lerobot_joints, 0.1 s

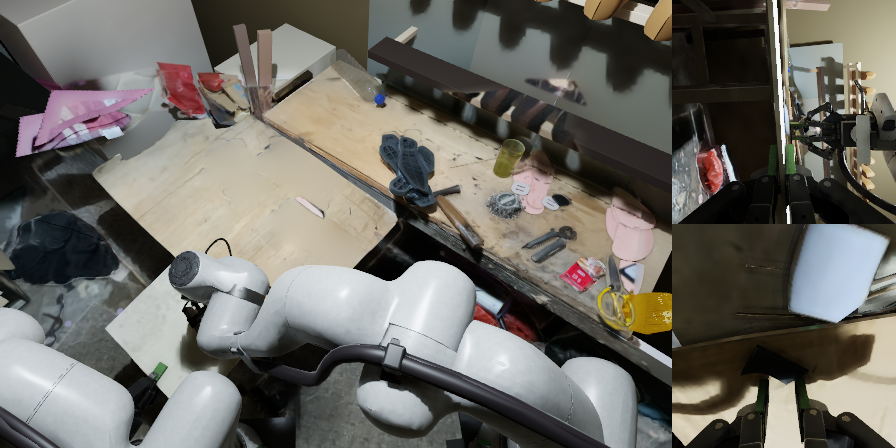R joints 66 47 -5 -89 -9 130 -58, 346 284 14, 12 -15 -98, 77 64 0, 21. L joints 63 64 24 -127 -69 70 107, 195 501 -22, 85 -52 4, -3 3 100, 4. Camera -1 52 1046, 48 1 -88, -3 -100 -2
{"right_j1.pos": 66.0, "right_j2.pos": 46.8, "right_j3.pos": -4.5, "right_j4.pos": -88.7, "right_j5.pos": -9.1, "right_j6.pos": 130.2, "right_j7.pos": -58.3, "right_grip.pos": 25, "left_j1.pos": 63.2, "left_j2.pos": 64.0, "left_j3.pos": 24.3, "left_j4.pos": -127.1, "left_j5.pos": -69.1, "left_j6.pos": 69.5, "left_j7.pos": 106.9, "left_grip.pos": 5}

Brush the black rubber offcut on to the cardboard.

{"right_j1.pos": 64.9, "right_j2.pos": 49.1, "right_j3.pos": -2.1, "right_j4.pos": -87.1, "right_j5.pos": -6.5, "right_j6.pos": 132.8, "right_j7.pos": -59.5, "right_grip.pos": 26, "left_j1.pos": 61.6, "left_j2.pos": 62.9, "left_j3.pos": 23.8, "left_j4.pos": -128.9, "left_j5.pos": -69.2, "left_j6.pos": 70.5, "left_j7.pos": 107.5, "left_grip.pos": 0}
